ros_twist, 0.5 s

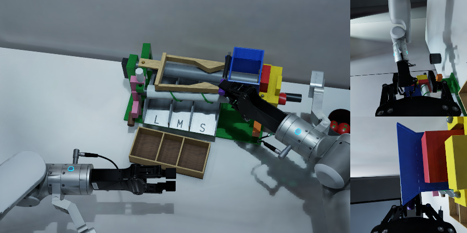R 650 -32 195, 54 83 -12, -3 -12 -99, 13. L 452 54 176, 14 -99 0, 1 0 -100, 52. Camera 103 -15 1043, 48 8 -87, 15 -99 0

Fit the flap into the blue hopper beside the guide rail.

right_twist: {linear: {x: 0.000, y: -0.002, z: -0.022}, angular: {x: 0.01, y: -0.01, z: 0.01}}
right_gripper: {position: 0.000}
left_twist: {linear: {x: 0.000, y: 0.000, z: 0.000}, angular: {x: 0.00, y: 0.00, z: 0.00}}
left_gripper: {position: 0.052}
